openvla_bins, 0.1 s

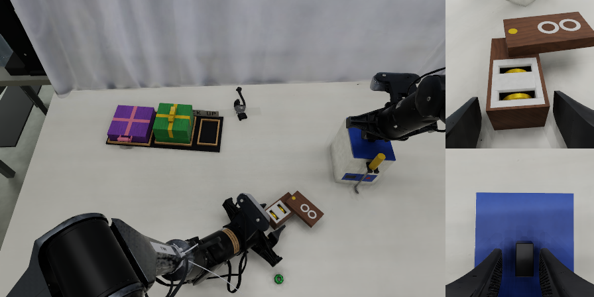R 330 -34 634, 3 21 98, 100 7 -5, 29. L 107 158 653, 70 -17 70, 61 66 -44, 55. Camera 655, 0 -56 -83

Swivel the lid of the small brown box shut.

114 136 123 123 120 112 81 128 128 128 128 128 128 143
